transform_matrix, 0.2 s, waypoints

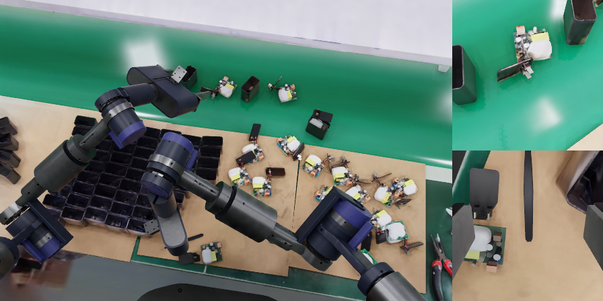R 283 124 112, 0 0 -100, 89 46 0, 54. L 659 145 159, 62 -41 -67, -55 -83 -1, 88. Camera 7 -38 1205, 42 6 -91, 15 -99 0
right matrix: -0.464 0.886 -0.002 0.283 0.886 0.464 -0.003 0.124 -0.002 -0.003 -1.000 0.112; gripper: 0.054
left matrix: 0.552 -0.554 0.624 0.659 -0.377 -0.832 -0.406 0.145 0.744 -0.011 -0.668 0.159; gripper: 0.088

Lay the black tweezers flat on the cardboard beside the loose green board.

right matrix: -0.464 0.886 -0.003 0.283 0.886 0.464 -0.002 0.124 -0.001 -0.003 -1.000 0.116; gripper: 0.056
